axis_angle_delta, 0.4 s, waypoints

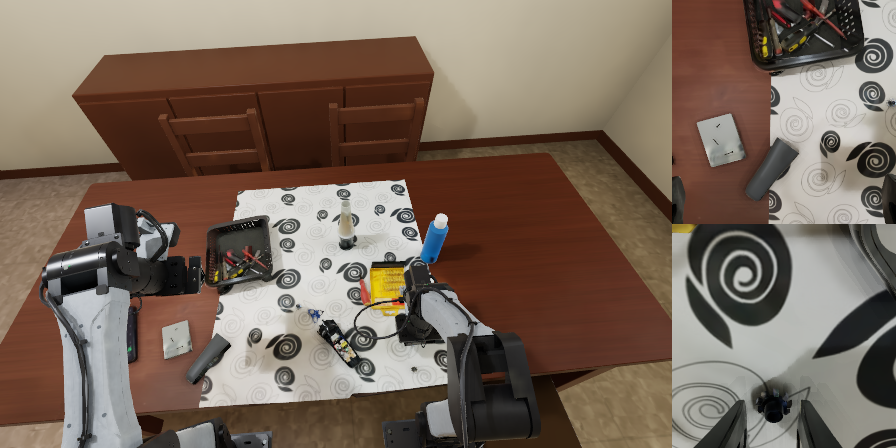R 215 -232 22, 0 0 -100, 0 -100 0, 26. L 275 274 309, 45 1 -90, 1 -100 0, 97. Camera -66 -39 876, 62 -2 -78, -7 -100 -3

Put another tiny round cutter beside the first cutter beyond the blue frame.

right position: -0.1 -0.2 -0.4; rotation: -0.01 1.00 0.00 1.4; gripper: 2.6
left position: 0.0 0.0 0.0; gripper: 9.8
